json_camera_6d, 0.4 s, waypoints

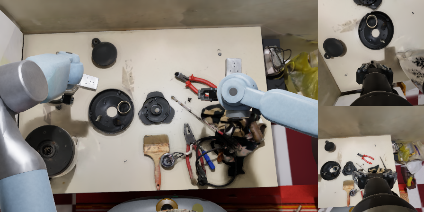R 188 -32 1225, 1 0 100, 100 2 -1, 103. L -302 -26 1363, -17 24 96, -19 94 -27, 30. Camera 1343, 0 -27 -96
{"right": {"position": [0.188, -0.032, 1.225], "rotation": [0.023, -1.000, 0.003, 1.000, 0.023, -0.006], "gripper": 0.103}, "left": {"position": [-0.302, -0.026, 1.363], "rotation": [0.968, 0.224, 0.111, -0.188, 0.944, -0.271], "gripper": 0.030}}

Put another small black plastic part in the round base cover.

{"right": {"position": [0.188, -0.032, 1.225], "rotation": [0.023, -1.000, 0.003, 1.000, 0.023, -0.006], "gripper": 0.104}, "left": {"position": [-0.306, -0.022, 1.388], "rotation": [0.968, 0.223, 0.111, -0.187, 0.945, -0.268], "gripper": 0.027}}
